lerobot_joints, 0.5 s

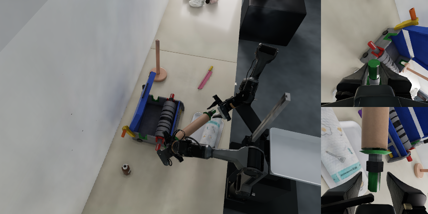R joints 75 78 -36 -56 47 55, 190 -84 134, 64 11 -76, 68 -55 48, 53. L joints -4 93 -73 -25 54 -40, 387 211 203, 37 -34 -87, 66 -56 50, 23. Camera 316 639 1234, 13 -52 -84, -97 -25 0
{"right_j1.pos": 75.4, "right_j2.pos": 78.1, "right_j3.pos": -35.6, "right_j4.pos": -55.8, "right_j5.pos": 46.6, "right_j6.pos": 55.3, "right_grip.pos": 53, "left_j1.pos": -4.0, "left_j2.pos": 92.8, "left_j3.pos": -73.3, "left_j4.pos": -24.5, "left_j5.pos": 53.6, "left_j6.pos": -40.0, "left_grip.pos": 23}

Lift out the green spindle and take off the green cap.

{"right_j1.pos": 72.2, "right_j2.pos": 76.8, "right_j3.pos": -36.0, "right_j4.pos": -53.0, "right_j5.pos": 44.4, "right_j6.pos": 50.1, "right_grip.pos": 54, "left_j1.pos": -3.2, "left_j2.pos": 91.9, "left_j3.pos": -71.6, "left_j4.pos": -27.2, "left_j5.pos": 51.8, "left_j6.pos": -37.4, "left_grip.pos": 0}
